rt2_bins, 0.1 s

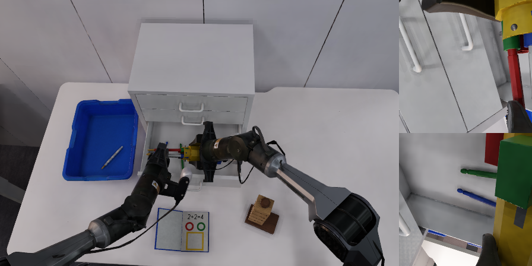R 349 58 213, 25 59 -77, -95 0 -31, 44. L 326 141 256, 84 -13 -53, -47 29 -83, 19. Camera 1 7 1014, 46 4 -89, 2 -100 -4

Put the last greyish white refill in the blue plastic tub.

0 128 128 128 128 128 128 255 128 127 128 128 128 128 204
